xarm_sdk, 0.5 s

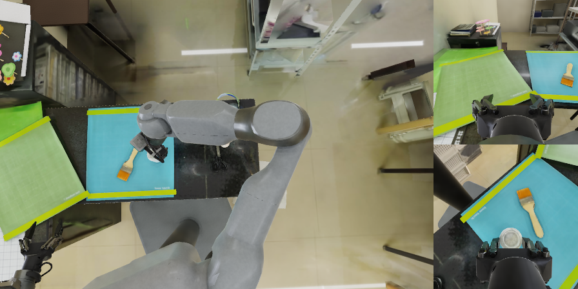R 377 -93 63, -13 28 -95, 89 45 0, 51. L 291 320 110, 77 -23 -59, -28 -96 1, 89. Camera 201 -270 1088, 12 -5 -99, -38 -92 0
right.set_servo_cartesian([376.6, -93.1, 62.7, 179.8, -17.8, 116.6])
right.set_gripper_position(482)
left.set_servo_cartesian([290.7, 319.8, 110.1, 178.7, -53.9, -15.1])
left.set_gripper_position(850)

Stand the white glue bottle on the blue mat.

right.set_servo_cartesian([376.4, -92.7, 56.3, 179.8, -18.0, 116.6])
right.set_gripper_position(729)
